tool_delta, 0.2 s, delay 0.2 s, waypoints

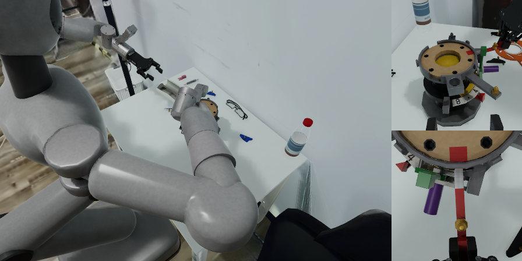R -7 724 568, 9 93 34, 96 1 -29, 8. L -167 632 810, 79 31 -53, -56 1 -83, 50. Camera 878, 0 78 63, 100 0 0

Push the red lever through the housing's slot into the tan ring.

R504499501500500500492 L501500501500500500501
